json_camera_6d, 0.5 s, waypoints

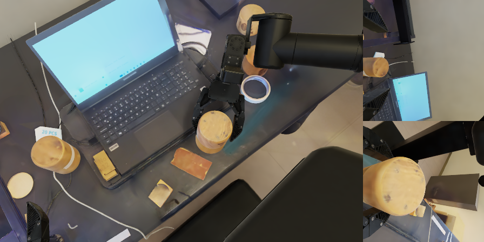R 81 46 711, -17 95 26, -98 -19 7, 86. L -325 151 474, -31 -78 54, 94 -32 9, 108. Camera 778, 0 -33 -94
{"right": {"position": [0.081, 0.046, 0.711], "rotation": [-0.115, 0.247, -0.962, -0.979, -0.190, 0.068], "gripper": 0.086}, "left": {"position": [-0.325, 0.151, 0.474], "rotation": [-0.102, -0.535, -0.839, 0.944, -0.318, 0.088], "gripper": 0.108}}

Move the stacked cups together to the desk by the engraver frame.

{"right": {"position": [-0.036, 0.114, 0.672], "rotation": [-0.401, 0.095, -0.911, -0.695, -0.680, 0.235], "gripper": 0.045}, "left": {"position": [-0.325, 0.151, 0.474], "rotation": [-0.102, -0.535, -0.839, 0.944, -0.318, 0.088], "gripper": 0.108}}
